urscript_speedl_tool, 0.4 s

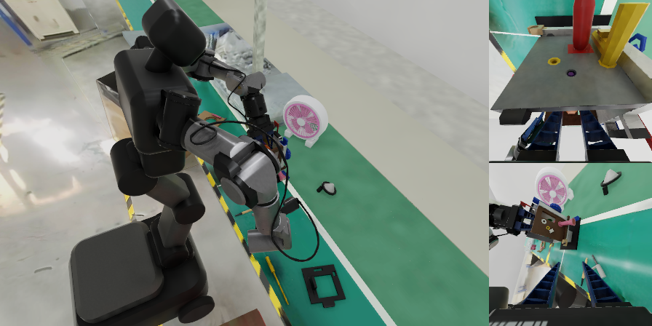R 95 929 686, 5 50 87, 48 75 -46, 44. L 108 896 929, 27 88 -40, 85 -2 53, 27. Camera 1081, 1 73 69, 100 -1 0

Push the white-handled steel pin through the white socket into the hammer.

speedl(in_tool([-0.027, 0.042, -0.013, -0.22, 0.19, 1.26]), a=5) # right
rq_move(142) # right
speedl(in_tool([0.000, 0.000, 0.000, 0.00, 0.00, 0.00]), a=5) # left
rq_move(255) # left
